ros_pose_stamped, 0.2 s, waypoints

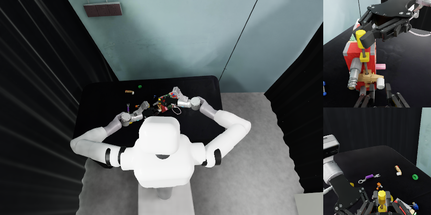R 463 15 197, 27 93 -26, 96 -28 0, 14. L 422 39 102, 45 -81 -39, -87 -49 1, 24. Camera -193 4 1278, 48 0 -88, 0 -100 0
right_pose: {position: {x: 0.4626, y: 0.0147, z: 0.1969}, orientation: {x: -0.634, y: -0.475, z: -0.487, w: 0.367}}
right_gripper: {position: 0.0137}
left_pose: {position: {x: 0.4217, y: 0.0395, z: 0.1017}, orientation: {x: 0.719, y: -0.421, z: 0.476, w: 0.283}}
left_gripper: {position: 0.0239}

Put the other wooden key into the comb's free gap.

right_pose: {position: {x: 0.4626, y: 0.0147, z: 0.1969}, orientation: {x: -0.634, y: -0.475, z: -0.488, w: 0.366}}
right_gripper: {position: 0.0000}
left_pose: {position: {x: 0.4166, y: 0.0676, z: 0.1084}, orientation: {x: 0.742, y: -0.394, z: 0.474, w: 0.263}}
left_gripper: {position: 0.0236}
